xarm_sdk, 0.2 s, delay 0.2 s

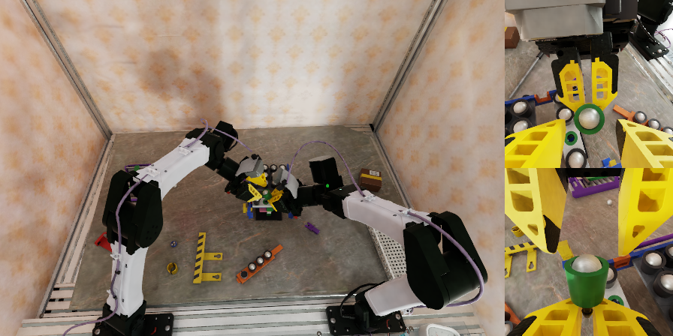R 300 -73 153, 23 84 -50, 95 -30 -7, 7. L 313 -37 191, -33 -80 -50, -93 36 3, 41. Camera -119 16 833, 62 -4 -78, -5 -100 2
right.set_servo_cartesian([300.0, -72.9, 153.4, -172.0, -59.9, 65.7])
right.set_gripper_position(66)
left.set_servo_cartesian([313.3, -37.0, 190.5, 177.1, -60.2, -108.9])
left.set_gripper_position(371)

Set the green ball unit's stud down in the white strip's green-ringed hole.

right.set_servo_cartesian([300.1, -72.8, 153.6, -172.2, -59.9, 65.9])
right.set_gripper_position(0)
left.set_servo_cartesian([311.2, -42.0, 185.8, 177.8, -60.1, -109.8])
left.set_gripper_position(377)
